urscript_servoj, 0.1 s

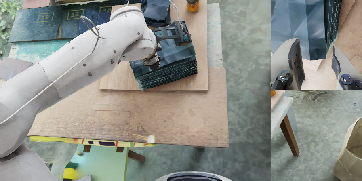R joints -78 -57 120 -131 -34 -8 77, 456 -336 292, 93 27 -24, 28 -96 1, 126. L joints 143 63 -142 -89 -15 -21 -59, 498 138 199, 26 -4 -97, -92 -33 -23, 31. Camera 149 1 867, 33 26 -91, 8 -97 -25
servoj([-1.3689, -0.9980, 2.0875, -2.2882, -0.5951, -0.1379, 1.3524]) # right
rq_move(0) # right
servoj([2.4913, 1.1004, -2.4805, -1.5587, -0.2655, -0.3638, -1.0331]) # left
rq_move(192) # left

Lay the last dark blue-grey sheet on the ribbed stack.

servoj([2.3932, 0.9179, -2.3756, -1.7440, -0.1485, -0.3359, -1.0209]) # left
rq_move(191) # left
